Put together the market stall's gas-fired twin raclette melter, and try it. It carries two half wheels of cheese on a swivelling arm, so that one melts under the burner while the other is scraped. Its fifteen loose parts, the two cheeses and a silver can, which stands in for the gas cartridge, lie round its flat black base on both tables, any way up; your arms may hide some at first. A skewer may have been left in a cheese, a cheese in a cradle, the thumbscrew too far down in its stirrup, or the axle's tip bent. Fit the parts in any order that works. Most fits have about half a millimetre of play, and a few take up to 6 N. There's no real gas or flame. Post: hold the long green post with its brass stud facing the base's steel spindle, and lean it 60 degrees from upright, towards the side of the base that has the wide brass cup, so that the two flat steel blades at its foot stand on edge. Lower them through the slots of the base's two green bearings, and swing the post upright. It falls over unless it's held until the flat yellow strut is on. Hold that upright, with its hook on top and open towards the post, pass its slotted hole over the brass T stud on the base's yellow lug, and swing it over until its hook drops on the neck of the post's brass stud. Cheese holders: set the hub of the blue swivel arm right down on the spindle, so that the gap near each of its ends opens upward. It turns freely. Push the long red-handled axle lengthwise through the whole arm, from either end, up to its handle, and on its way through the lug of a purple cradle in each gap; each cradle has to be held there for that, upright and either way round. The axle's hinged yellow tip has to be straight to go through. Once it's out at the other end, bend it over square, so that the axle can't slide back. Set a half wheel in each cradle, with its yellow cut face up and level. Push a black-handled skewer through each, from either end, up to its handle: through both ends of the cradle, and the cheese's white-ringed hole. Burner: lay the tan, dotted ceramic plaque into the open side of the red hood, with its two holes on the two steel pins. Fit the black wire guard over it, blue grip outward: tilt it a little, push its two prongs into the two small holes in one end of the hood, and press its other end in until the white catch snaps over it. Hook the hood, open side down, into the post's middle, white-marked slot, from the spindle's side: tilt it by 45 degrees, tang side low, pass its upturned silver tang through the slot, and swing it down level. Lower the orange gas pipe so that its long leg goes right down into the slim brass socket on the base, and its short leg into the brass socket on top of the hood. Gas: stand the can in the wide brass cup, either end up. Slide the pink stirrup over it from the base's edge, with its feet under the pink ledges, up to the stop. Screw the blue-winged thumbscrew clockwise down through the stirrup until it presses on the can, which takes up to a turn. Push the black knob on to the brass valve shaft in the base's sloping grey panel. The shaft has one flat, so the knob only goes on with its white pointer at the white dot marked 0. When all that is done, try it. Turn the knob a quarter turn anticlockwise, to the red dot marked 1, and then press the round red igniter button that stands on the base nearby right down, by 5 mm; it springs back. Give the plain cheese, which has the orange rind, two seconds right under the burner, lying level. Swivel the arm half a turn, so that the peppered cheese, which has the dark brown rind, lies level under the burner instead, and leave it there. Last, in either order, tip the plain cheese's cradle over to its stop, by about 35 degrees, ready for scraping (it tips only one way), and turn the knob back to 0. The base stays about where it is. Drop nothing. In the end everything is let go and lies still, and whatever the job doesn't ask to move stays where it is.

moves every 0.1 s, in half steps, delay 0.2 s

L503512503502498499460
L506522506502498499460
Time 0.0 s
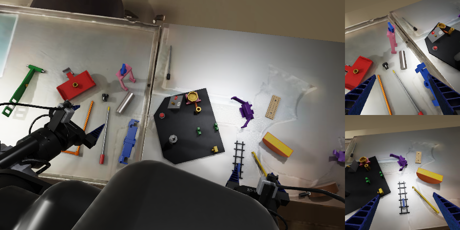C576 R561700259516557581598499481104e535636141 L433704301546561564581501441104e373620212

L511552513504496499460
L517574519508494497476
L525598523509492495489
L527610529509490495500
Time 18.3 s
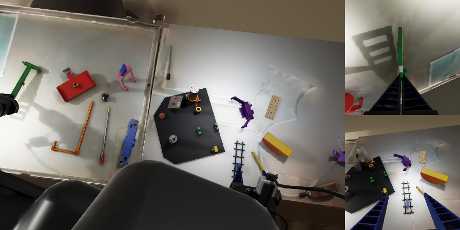C576 R557699260509557582599506486064e542636142 L342738329486587547412468534005e384644247

R411470537497446522488 L575426485489528491495
R414470538493442511500 L592420483488536489495
R417474535491440503500 L597418479487538487495
R419472536490440495500 L600420478490538489495
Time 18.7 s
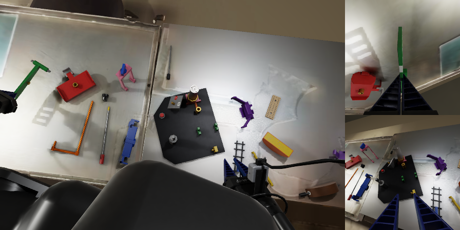C576 R538694267470557576595525519030e571635152 L355725326499591541417476550005e377636238

R425476534491442486500 L602424477490540489495
R425474534491442480500 L606428476492542490495
R429476533489444474500 L606430476495542491495
R431474534491450469500 L610436470493542492495
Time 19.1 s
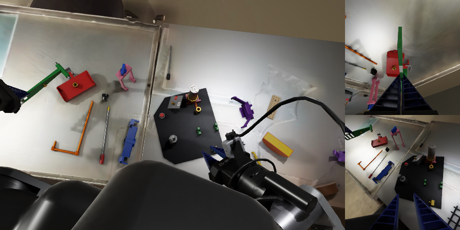C576 R521689273445566551580524555030e591637182 L376709321518593531433488573005e372627235

R435476531493454467500 L611436472496544493495
R443480526495462468500 L613442472498544494495
R457486523497470472500 L615448471499544496495
R473492514498480482500 L619452472497544499495e492470539
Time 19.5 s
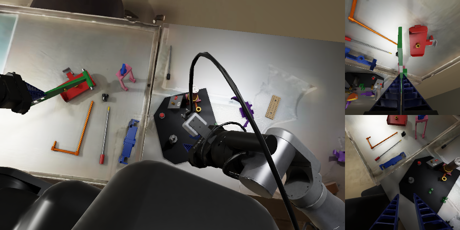C576 R507684279447581526560514579030e588640218 L398696315531593520457495590005e370622236

R484494510498490488500 L620456469498546501495e492468551
R492498503498496494500 L622464466499546503495
L623470464498544505495
L625476463499544509495
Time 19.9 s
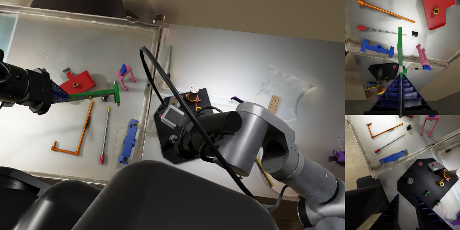C576 R502683281455587518551508586030e581637235 L422686310536593508488496599005e369617245

L623482464499546511495
L623490464498546511495
L619494465496542514495
L608498469496536512495
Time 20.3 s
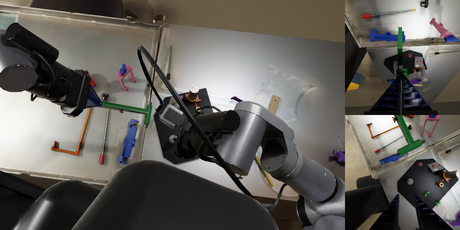C576 R501683281455588518551508586030e581637236 L448682303530595496519499598005e374614265

Re506490504 L595500474497532510495
Re506490504 L573504483496524508495
L557506487496520506495
L535506492498512505495e541494532
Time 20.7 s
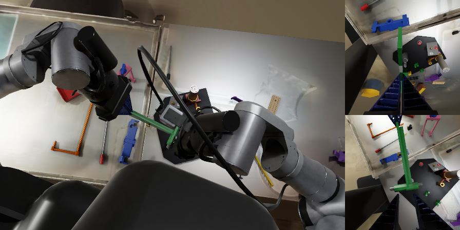C576 R501683281455588518550508586030e581636236 L469682297520597486542504591005e392622285

L521504495499506504495e523482524
L506502500
hold
hold
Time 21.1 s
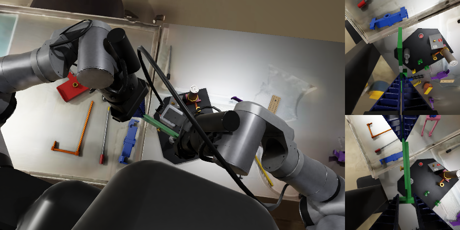C576 R501683281455588518550508586030e582635236 L476683296516597484549506587005e400623291

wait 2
R497510503501498497500
R496520508501498496500
R493526509499496496500
R491528510499496496500
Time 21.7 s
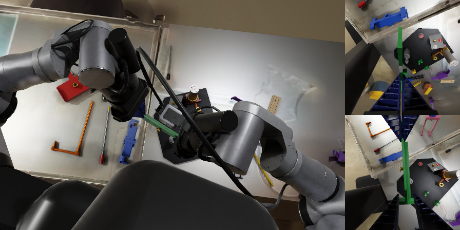C576 R501684282456588518550507586030e581636237 L476683296516597484549507587005e401623292

R487528506
R485528505
R489524504
R492520501
